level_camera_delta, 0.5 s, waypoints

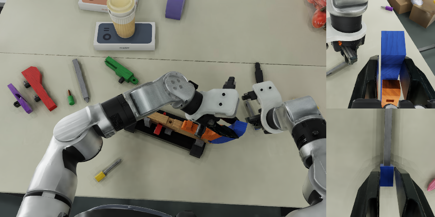R 245 664 261, -8 95 29, 97 0 26, 14. L 154 540 195, 82 48 -32, -36 0 -93, 20. Camera 683, 0 91 41, 100 0 0

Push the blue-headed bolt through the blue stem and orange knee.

R516472488532480493486 L500500500500500500488
